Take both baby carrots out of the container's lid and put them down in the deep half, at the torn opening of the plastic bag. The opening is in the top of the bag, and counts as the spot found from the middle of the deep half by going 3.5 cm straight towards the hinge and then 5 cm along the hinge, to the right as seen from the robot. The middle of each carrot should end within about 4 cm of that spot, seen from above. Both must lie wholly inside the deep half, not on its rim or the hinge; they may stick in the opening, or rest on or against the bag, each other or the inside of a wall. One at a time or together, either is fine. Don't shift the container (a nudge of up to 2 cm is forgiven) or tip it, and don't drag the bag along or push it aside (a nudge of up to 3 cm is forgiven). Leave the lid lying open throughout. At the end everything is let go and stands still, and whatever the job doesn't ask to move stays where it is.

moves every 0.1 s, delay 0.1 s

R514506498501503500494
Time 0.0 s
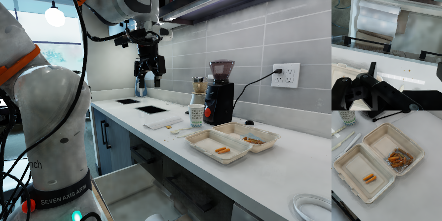C514 R485526414500599487431510572087e415441327

R527511495502506500494
R528511495502506500495
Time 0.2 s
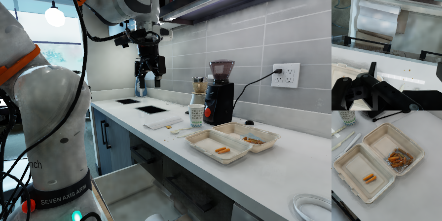C514 R486527414500599487432509573083e415440327

R535515492502507499491
R539517492501506499491
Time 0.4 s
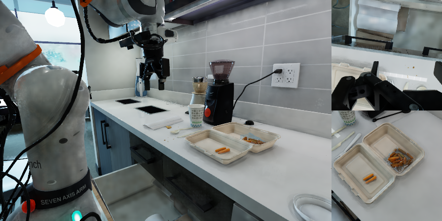C514 R490528413499599489435508576080e416440329

R544519491502506499492
R547521491502506499491
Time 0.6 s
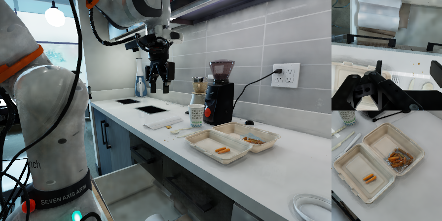C514 R495531412499599490438507578072e418439331

R548522491502506499491
R548522491501506499492
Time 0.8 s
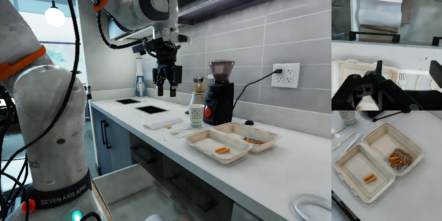C514 R502534411499600492441506580066e421438333

R548522491501506499491
R548522492501506499491
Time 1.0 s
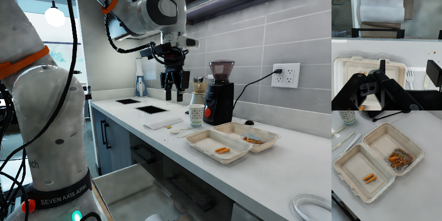C514 R510538409499600493445506583061e425437336

R549521493502506499493
R549522493502506500494
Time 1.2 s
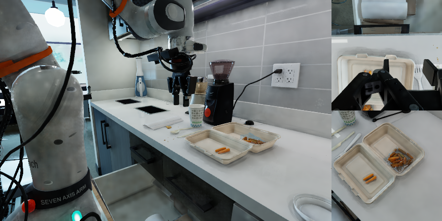C514 R515541408500600494447505585053e428436338

R549522494501506500494
R549523494501506500493
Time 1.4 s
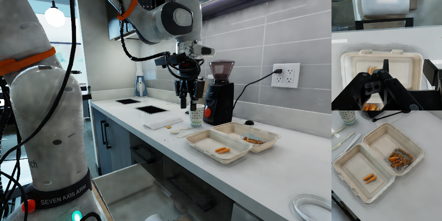C514 R522545406499600496452503587047e434435342

R548525494501505499500
R548528494501505499500
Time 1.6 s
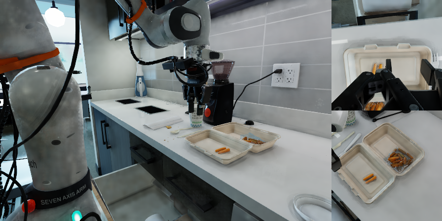C514 R527548406499600496454503589047e437435344

R547529494501506499500
R544532494501506500500
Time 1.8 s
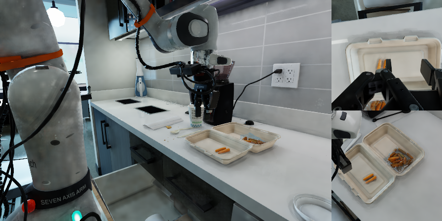C514 R535553404500600498458502591047e444436348

R541532495502506500500
R536531497502505500500
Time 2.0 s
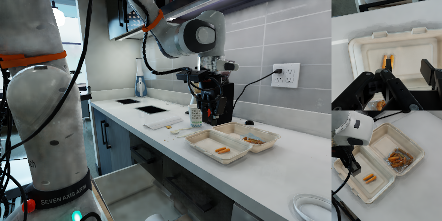C514 R540558403500600498461502592047e450436350

R530526498502504500500
R523522501
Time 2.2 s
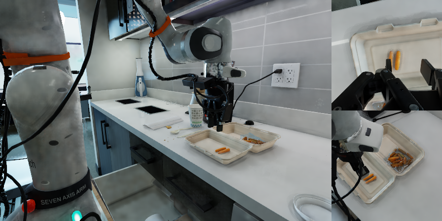C514 R543562402500600499463501593047e453437352

R517518502
R513515502
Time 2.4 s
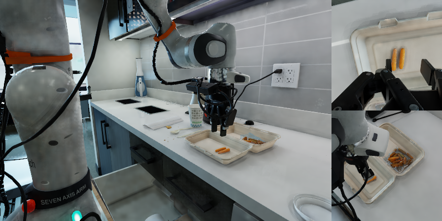C514 R546565402500600499465501593047e457438354

R511512502
R510509501
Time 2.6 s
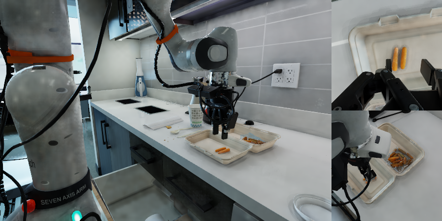C514 R547568402500600499465501594047e459439355

R509508501
R508508501
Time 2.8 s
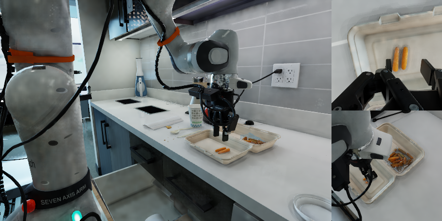C514 R548570402500600499465501594047e461439356

R507508501
R506507501
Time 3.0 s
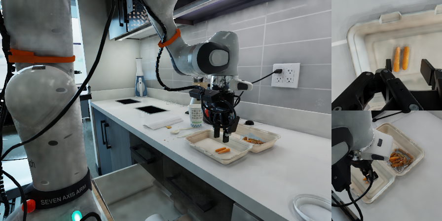C514 R548571402500600499465501594047e462440356

R506505501
R506502501
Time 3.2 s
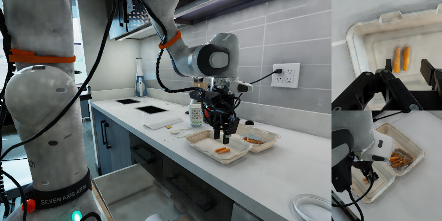C514 R548573402500600499465501594047e462440357

R505500501
R505499501
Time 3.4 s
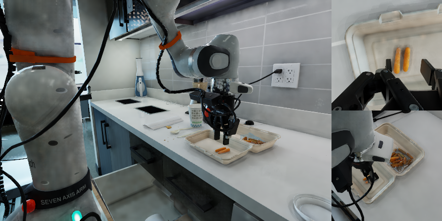C514 R549573402500600499465501594047e463440357

R505499501
R505499501
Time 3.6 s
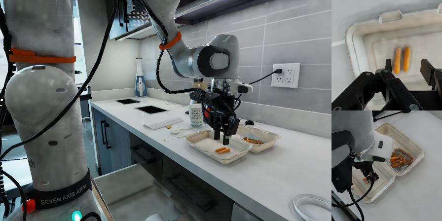C514 R549573402500600499465501594047e463440357

R505499500
R503500500
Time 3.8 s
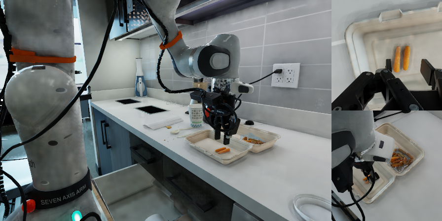C514 R549573402500600500465500594047e463440357

hold
hold
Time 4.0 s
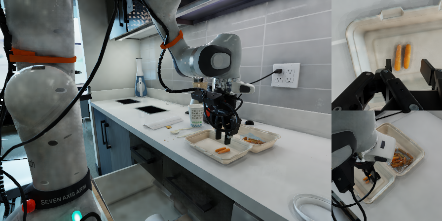C514 R550572402500600500465500593047e463440357

hold
hold
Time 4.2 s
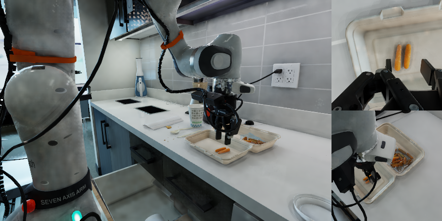C514 R550573402500600500464500593047e463440357

hold
R500509502500502500500
R501518502500504500500
R501523502500504500500
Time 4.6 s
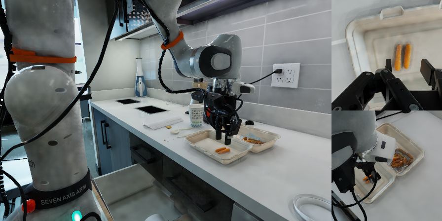C514 R550574402500600500465500594047e464441358

R500525502499503500500
R499520501499503500500
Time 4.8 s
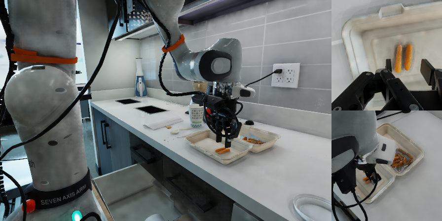C514 R550577402500600500465500594047e466441358

R498514501
R498508501
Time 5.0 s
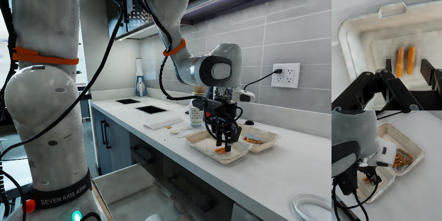C514 R551580402500600500465500594047e468442359

R498504501
R498502501
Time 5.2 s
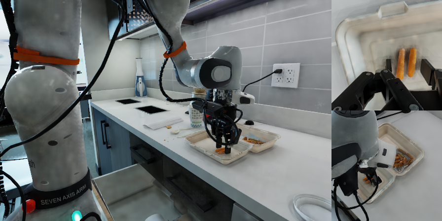C514 R551582402500600500466500594047e469443360

R498501501
R498500501
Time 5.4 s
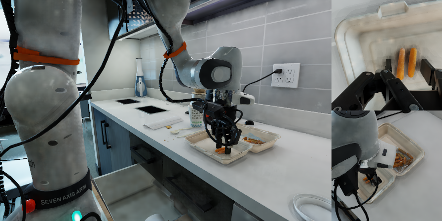C514 R551582402500600500466500594047e469443360

R498500501
R498500501500502500495
R498500501500502500495
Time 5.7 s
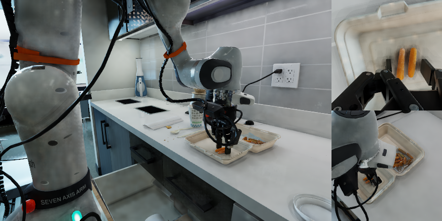C514 R551582402500600500466500594047e469443360

R498499501500501500472
R498499501500501500477
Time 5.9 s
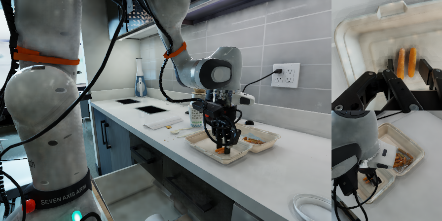C514 R551582402500600500468500595040e469443360

R498499501500500500460
R498499501500500500470
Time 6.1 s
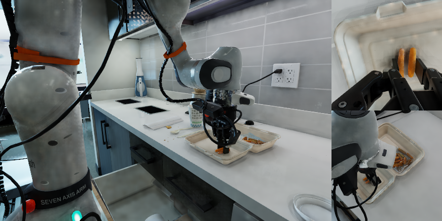C514 R551582403500600500468500595025e469443360

R498499499499500500480
R498498499499500500481
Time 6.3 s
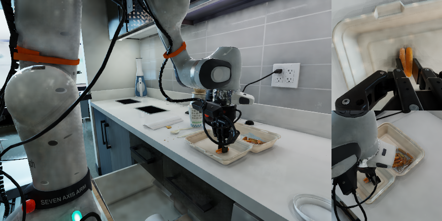C514 R551582403500600500468500595019e469443360

R501487500499500500481
R503475501499499500481
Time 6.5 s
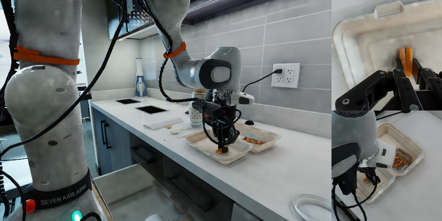C514 R551582403500600500468500595019e469443360

R516463506
R528453511
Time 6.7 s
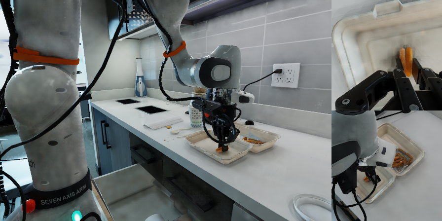C514 R551579404500600501468500595019e468442360

R538457515
R543467516
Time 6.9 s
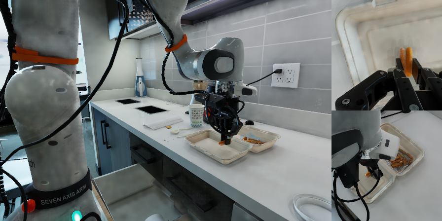C514 R555573406501600501468499595019e467442359

R541479514
R540494512
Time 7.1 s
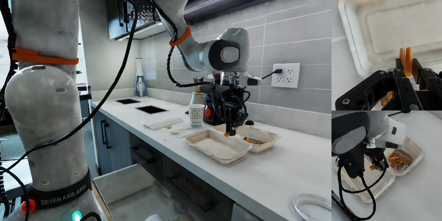C514 R560567409501600502468499595019e468442360

R538503510
R535508509
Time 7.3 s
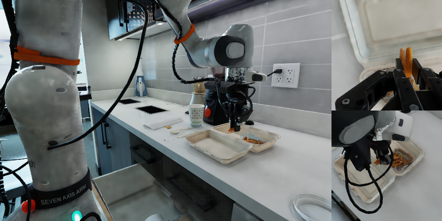C514 R565565411502600502468499595019e470444361

R531508507
R526506505
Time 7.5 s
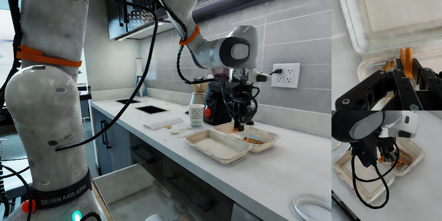C514 R570566413501600501468499595019e474446363

R522503503
R517504501
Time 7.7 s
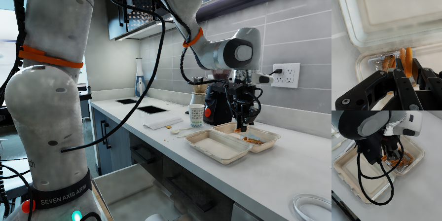C514 R572567415501600501468499595019e477448365

R514505499
R512507498
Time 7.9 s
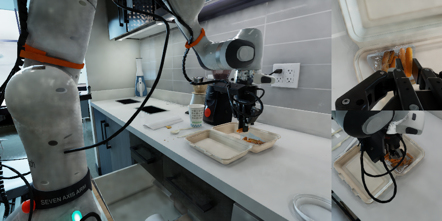C514 R574567415501600501468499595019e478449365

R512508498
R512508498
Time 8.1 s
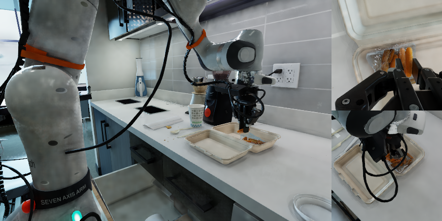C514 R574568416501600501468500595019e479449366

R510506497
R509504496
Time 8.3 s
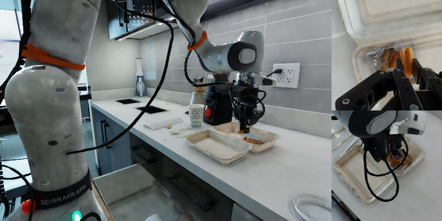C514 R575569416501600501468500595019e480450366

R508502496
R507501496
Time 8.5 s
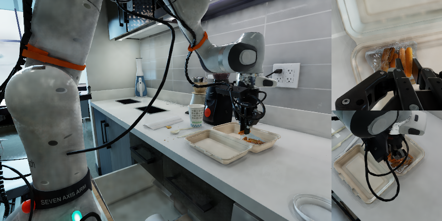C514 R575570416501600501468500595019e480450367

R506500496
R506500495
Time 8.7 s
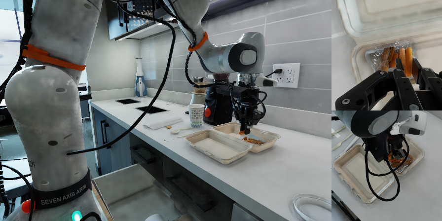C514 R576570416501600501468500595019e481451367

R505501495
R504501496
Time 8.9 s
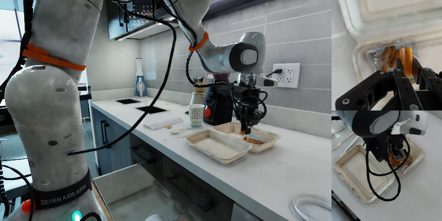C514 R576570416500600500468500595019e481451367

R502501498
hold
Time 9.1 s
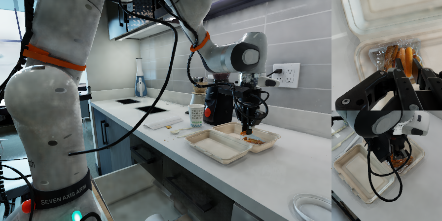C514 R577570415500600500468500595019e482451367

hold
hold
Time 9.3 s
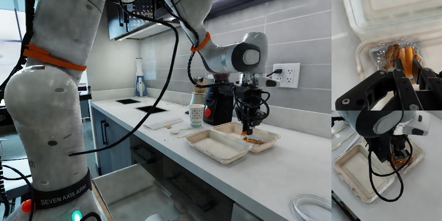C514 R577570415500600499468501595019e482452367

hold
hold
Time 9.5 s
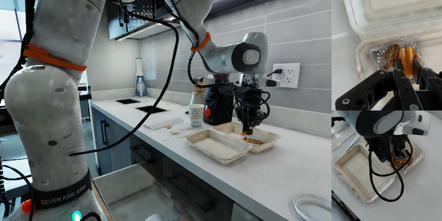C514 R577570415500600499467501595019e482452367

R499499500501500500514
R499499500500500500513
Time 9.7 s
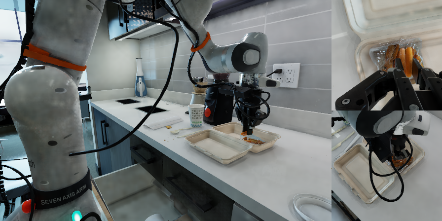C514 R577570415500600499467501595019e482452367

R499499500501500500513
R499499500500500500507
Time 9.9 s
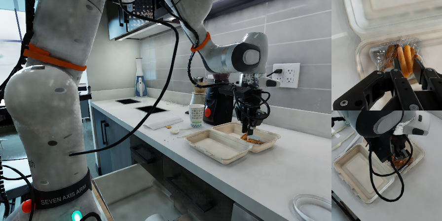C514 R577570415500600499467501594028e482452367

hold
hold
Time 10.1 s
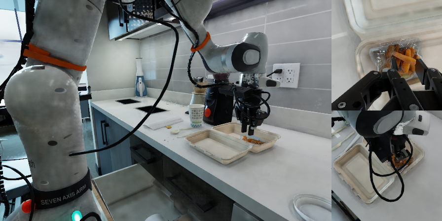C514 R577570415500600499467501594032e482452367

hold
hold
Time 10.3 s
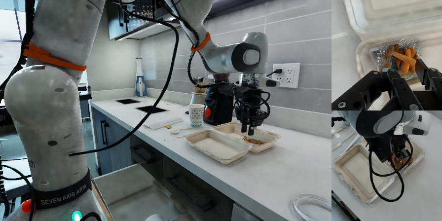C514 R577570415500600499467501594032e482451367

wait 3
R498488500500501500507
R497477499500501500507
R494458497501501500540
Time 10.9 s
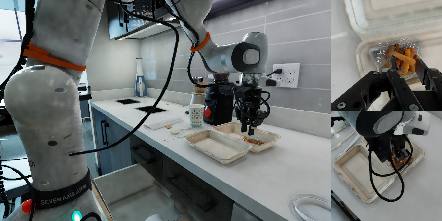C514 R577569415500600499467501594036e481451367

R491444495501501500540
R492454496500501500540
